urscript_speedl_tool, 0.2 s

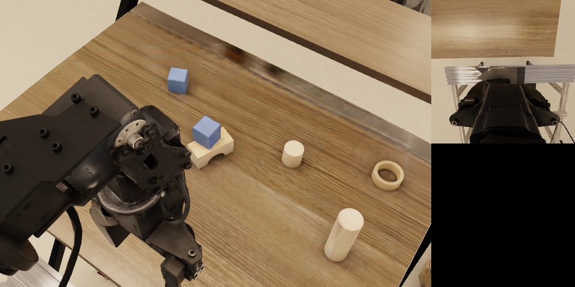R -52 347 149, 2 100 -1, 80 -2 -60, 51. Camera 599, 0 81 58, 100 0 0

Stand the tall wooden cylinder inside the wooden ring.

speedl(in_tool([0.037, 0.012, 0.022, 0.01, 0.00, 0.01]), a=5)
rq_move(0)
